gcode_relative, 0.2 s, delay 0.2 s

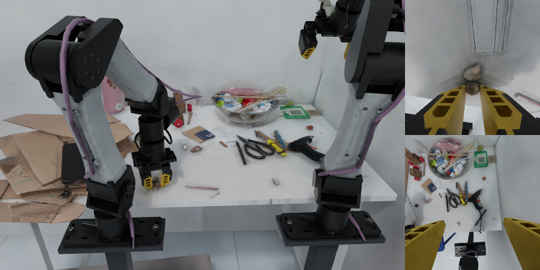R 271 -277 320, 47 0 -88, -2 -100 -1, 94. L 165 158 14, -1 0 -100, 28 -96 -1, 22. Camera -477 65 509, 88 -4 -48, -4 -100 0

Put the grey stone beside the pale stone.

T2 G91 G1 X-0.7 Y-0.2 Z0.5 A0.0 B0.0 C0.0 S35.2
